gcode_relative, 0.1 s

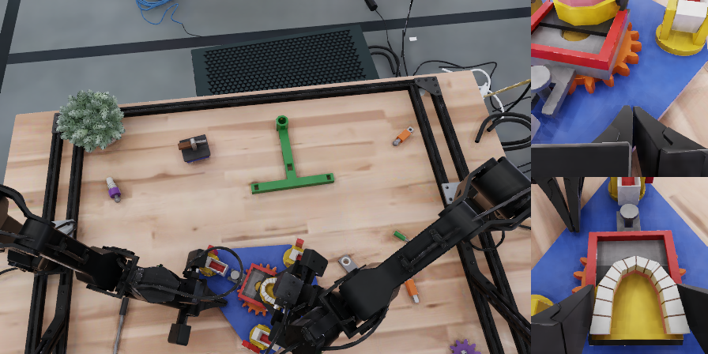R -124 -10 58, 36 61 -71, 87 -50 0, 56. L -131 103 23, -22 -80 -56, -97 26 1, 0. Camera -247 8 884, 41 -3 -91, -10 -99 -2

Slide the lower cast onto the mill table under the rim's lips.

T1 G91 G1 X1.0 Y2.0 Z0.1 A0.0 B0.0 C0.0 S44.7
T2 G91 G1 X0.0 Y0.0 Z-0.8
